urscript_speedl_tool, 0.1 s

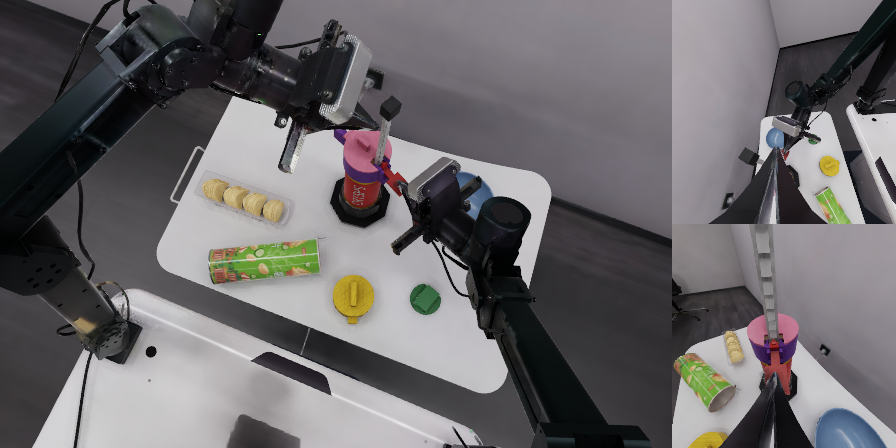R 108 689 279, -59 33 73, 78 1 63, 0. L 37 475 269, 86 47 -18, -31 21 -93, 0. Camera 912, 0 95 30, 100 0 0

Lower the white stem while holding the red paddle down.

speedl(in_tool([0.001, -0.004, 0.003, 0.00, 0.00, 0.00]), a=5) # right
rq_move(255) # right
speedl(in_tool([-0.018, -0.097, 0.021, 0.19, 0.20, -0.45]), a=5) # left
rq_move(255) # left
